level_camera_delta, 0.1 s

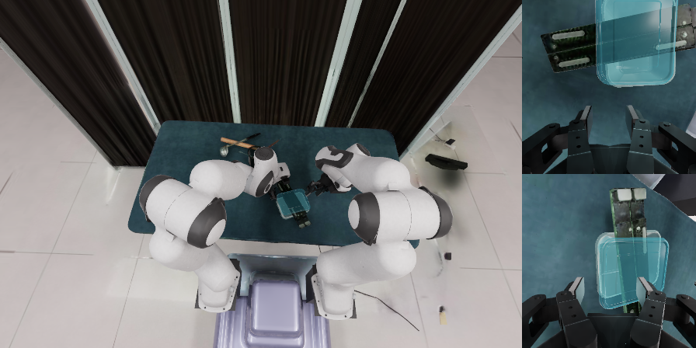R 234 1102 540, -46 88 -13, -84 -48 -25, 58. L 39 1097 539, 10 99 1, 26 -2 -97, 38. Camera 1229, -1 86 50, 100 1 0

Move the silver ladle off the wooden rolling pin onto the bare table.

R529480493500503498506 L483477531499500502500
